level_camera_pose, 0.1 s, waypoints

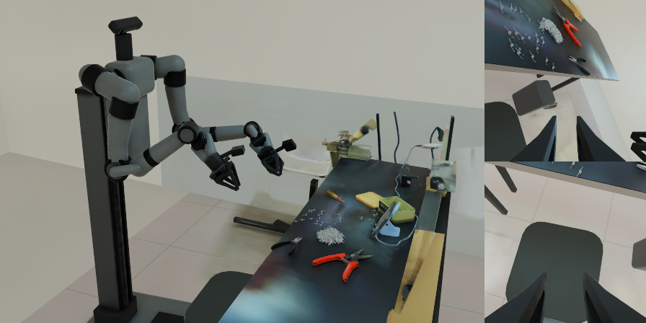R -20 707 1698, 66 75 -9, -13 0 -99, 31. L 130 715 1845, 27 25 -93, -51 -78 -35, 17. Base. Camera 816, 0 34 94, 100 0 0
R495677675566575491487500401031 L532679711527525407449422465017 B500500500

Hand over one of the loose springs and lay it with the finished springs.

R495677675566575490486499401031 L532679711527525407449422464018 B515504500
